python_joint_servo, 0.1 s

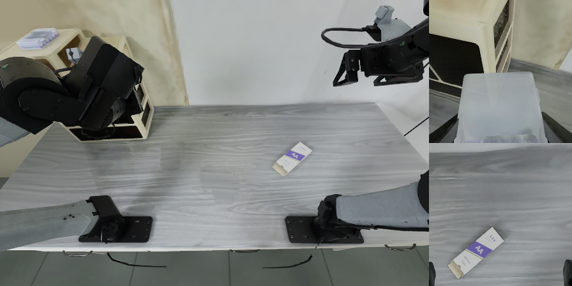R joints -14 76 98 -83 -7 -11, 275 -346 304, 49 1 -87, -1 -100 -2, 98. L joints -45 57 66 -63 -51 -48, 243 241 284, 81 29 -51, 34 -94 0, 57. Camera -100 -4 553, 60 2 -80, 1 -100 -3
right.servo_j([-0.238, 1.327, 1.705, -1.448, -0.125, -0.200])
right.gripper.move(0.098)
left.servo_j([-0.785, 0.995, 1.147, -1.107, -0.890, -0.833])
left.gripper.move(0.057)

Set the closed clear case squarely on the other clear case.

left.servo_j([-0.487, 0.986, 1.345, -1.045, -0.632, -0.436])
left.gripper.move(0.045)
